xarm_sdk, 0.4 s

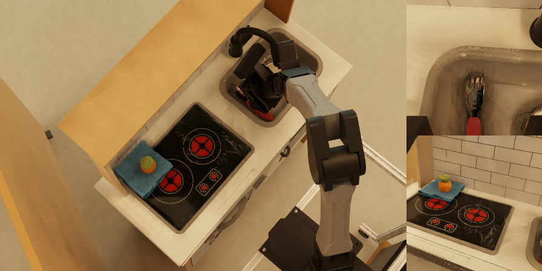R 383 -220 32, 52 17 -83, 14 -98 -12, 32. Camera 137 269 1481, 19 -22 -96, -75 -66 0
arm.set_servo_cartesian([382.6, -220.1, 32.3, -172.0, -32.6, 3.9])
arm.set_gripper_position(372)

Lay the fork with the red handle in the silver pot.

arm.set_servo_cartesian([385.1, -216.0, 21.4, -171.1, -32.7, 2.9])
arm.set_gripper_position(370)
